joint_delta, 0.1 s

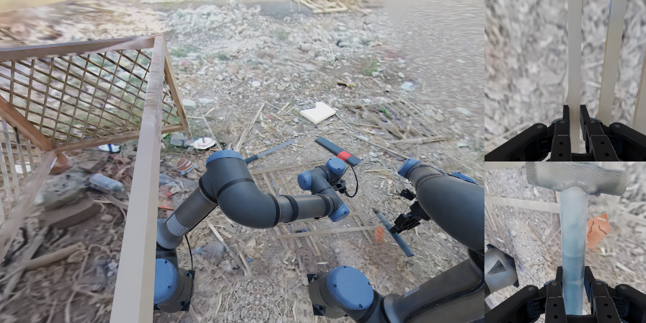R joints -131 -107 -106 -93 99 -56, 226 -626 89, -33 50 -80, 8 -83 -55, 26. L joints 22 -44 73 -119 -90 9, 399 -342 15, 0 -1 -100, -98 -21 0, 14. Camera -102 22 920, 65 3 -76, 3 -100 -1

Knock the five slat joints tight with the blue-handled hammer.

R549524443649443555475 L500500500500500500486
